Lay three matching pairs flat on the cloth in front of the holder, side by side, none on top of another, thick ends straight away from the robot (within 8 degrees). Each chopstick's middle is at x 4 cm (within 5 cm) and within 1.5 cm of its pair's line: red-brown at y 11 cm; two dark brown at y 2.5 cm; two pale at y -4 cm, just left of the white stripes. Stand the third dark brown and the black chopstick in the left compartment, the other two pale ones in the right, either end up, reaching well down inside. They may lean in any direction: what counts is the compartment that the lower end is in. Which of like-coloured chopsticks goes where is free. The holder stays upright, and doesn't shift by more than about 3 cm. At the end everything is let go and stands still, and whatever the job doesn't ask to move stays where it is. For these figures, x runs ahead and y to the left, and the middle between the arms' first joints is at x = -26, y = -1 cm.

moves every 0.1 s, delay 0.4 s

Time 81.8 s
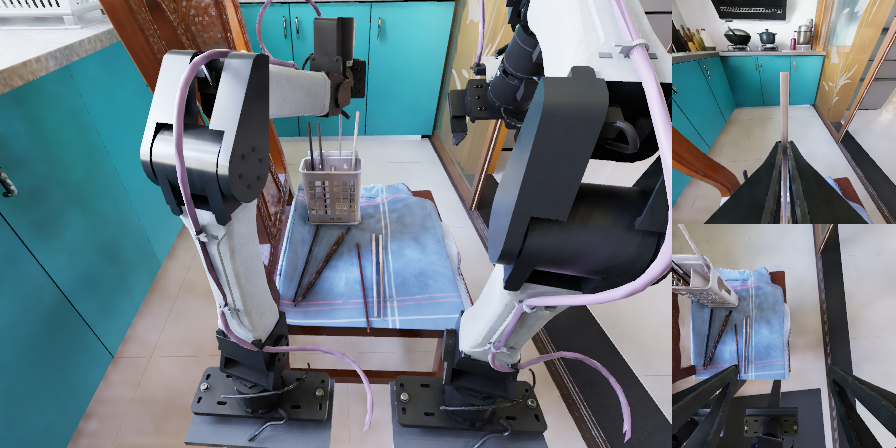C539 R556563373505587549600498495090 L500551437506513599600504493005

L500543502504502501495
L500539502504502500495
L500537502504502500495
L500525502504502500495
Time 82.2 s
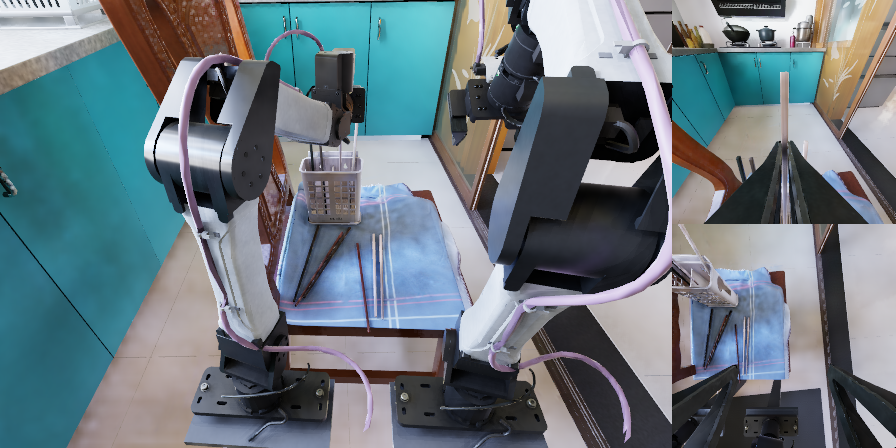C539 R556563373505587549600498495090 L500564436507514599600505493005

L500521501504502500495
L500518501504502500495
L500521501503502501495
L500524501
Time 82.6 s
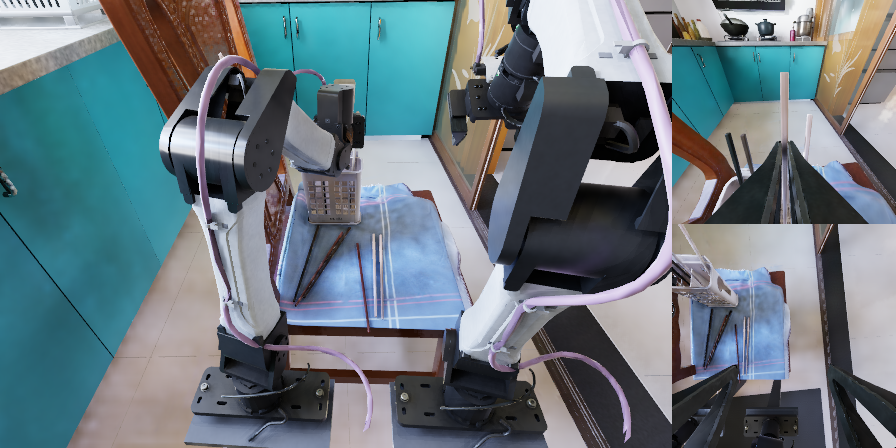C539 R556563373505587549600498495090 L500577435507514599600505493005

L500521501
L500518500
L500517500
L500519500
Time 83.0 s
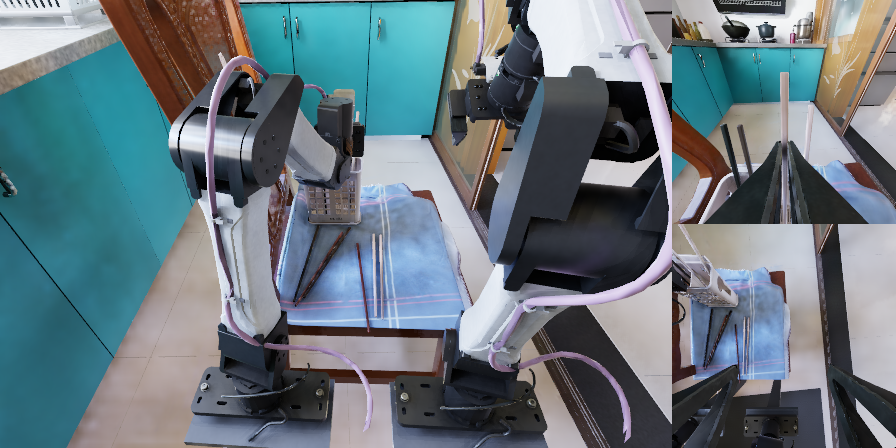C539 R556563373505587549600498495090 L500581435507512599600504493005

L500521500
L500521499
L500518499
L500514500
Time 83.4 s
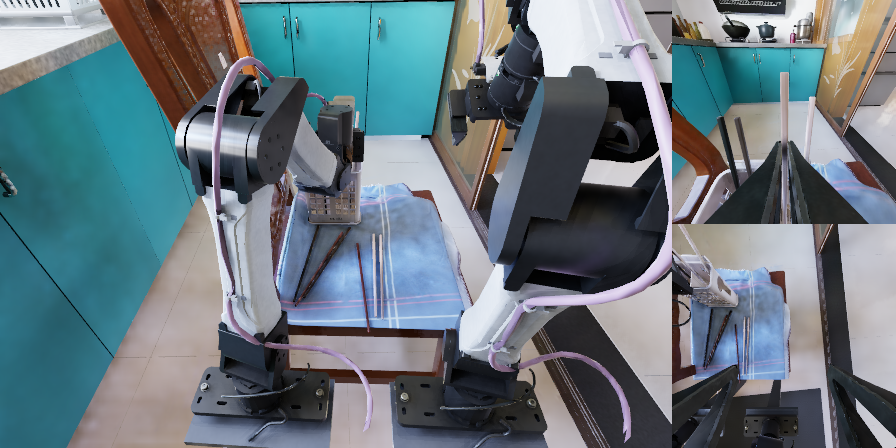C539 R556563373505587549600498495090 L500583435507510599600504493005

L500512500
L500512500
L500513500
L500513500499502502495
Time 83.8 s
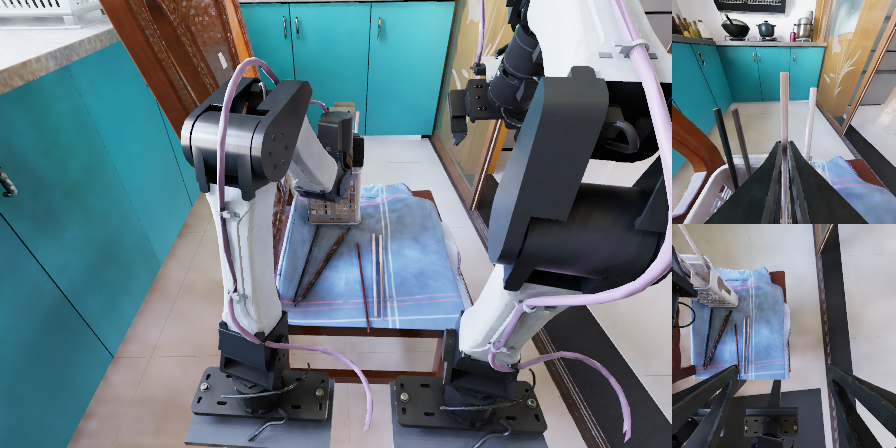C539 R556563373505587549600498495090 L500586435507511599600504493005

L500512500
L499507500
hold
hold
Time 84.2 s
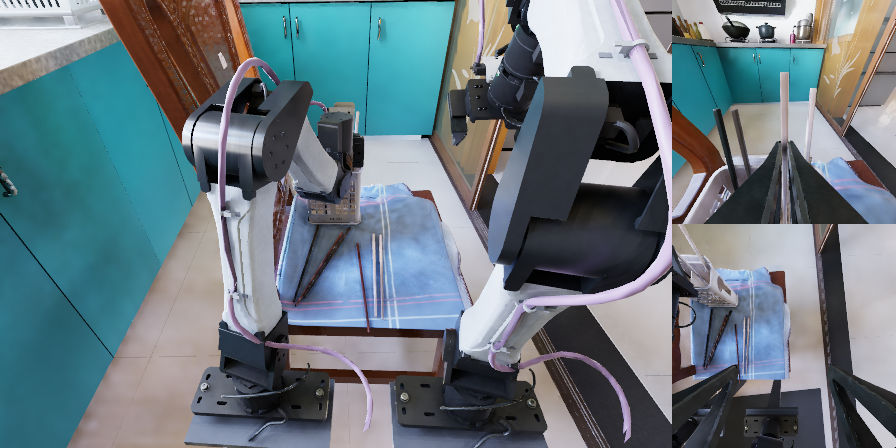C539 R556563373505587549600498495090 L500587435507510599600504492005

hold
hold
hold
L500501500500500500514
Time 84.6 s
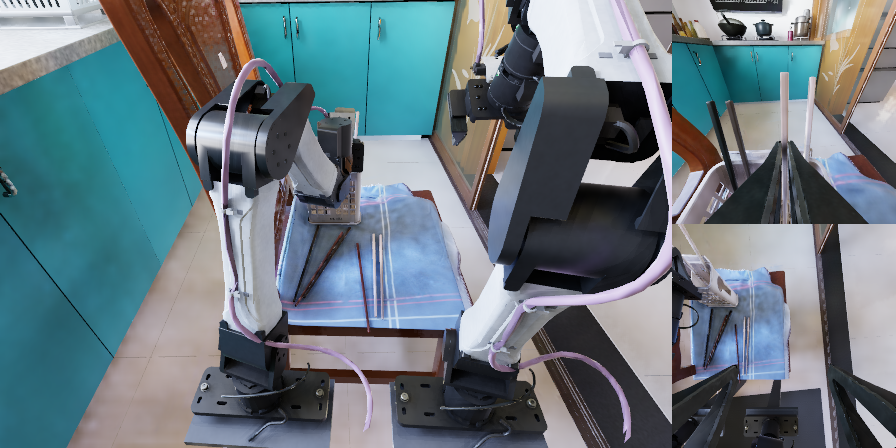C539 R556563373505587549600498495090 L500589435508511599599505491005

L500501500500500500511
L500501500500500500509
hold
hold
hold
